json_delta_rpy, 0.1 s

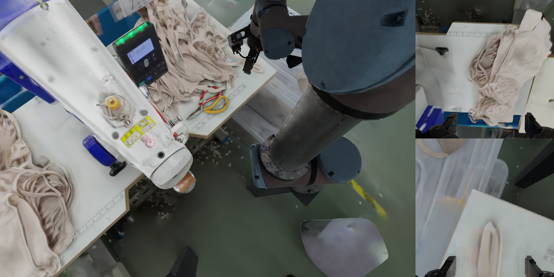R 396 -464 21, 0 0 -100, -36 93 0, 87. L 375 362 418, 48 0 -88, -2 100 -1, 88. Camera 144 8 751, 20 -20 -96, -69 -72 0

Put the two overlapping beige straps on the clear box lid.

{"right": {"position": {"x": -1.2, "y": -0.1, "z": -2.3}, "rotation": {"roll": 0.0, "pitch": 0.0, "yaw": -0.5}, "grip": 0.54}}
